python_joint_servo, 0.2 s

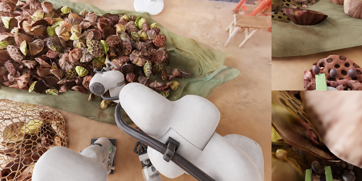R joints 66 50 -21 -85 -47 164 134, 551 323 107, 66 20 -72, -33 -79 -52, 20. L joints -22 -75 -119 -152 -33 120 -107, 81 48 61, 87 28 -41, 30 -95 0, 0. Camera 172 76 779, 32 0 -95, 0 -100 0
right.servo_j([1.159, 0.881, -0.360, -1.490, -0.825, 2.863, 2.334])
right.gripper.move(0.020)
left.servo_j([-0.385, -1.307, -2.084, -2.646, -0.571, 2.086, -1.874])
left.gripper.move(0.000)

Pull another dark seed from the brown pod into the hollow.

right.servo_j([1.191, 0.827, -0.378, -1.553, -0.839, 2.863, 2.351])
right.gripper.move(0.019)
left.servo_j([-0.378, -1.313, -2.101, -2.642, -0.585, 2.093, -1.877])
